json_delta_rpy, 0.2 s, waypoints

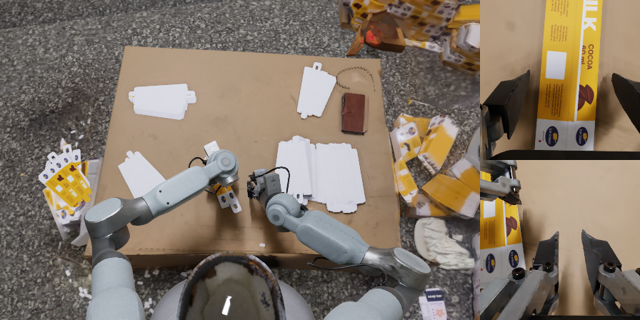R 488 -47 62, 53 29 -80, 30 -94 -14, 20. L 504 69 18, 15 7 -99, 46 -89 1, 71. Camera 70 0 1389, 35 0 -94, 3 -100 1

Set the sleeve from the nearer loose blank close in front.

{"right": {"position": {"x": 3.2, "y": 0.2, "z": 6.8}, "rotation": {"roll": 0.1, "pitch": -0.7, "yaw": 0.2}, "grip": 0.22}, "left": {"position": {"x": 3.5, "y": 1.7, "z": 3.2}, "rotation": {"roll": 0.2, "pitch": -0.4, "yaw": 0.0}}}
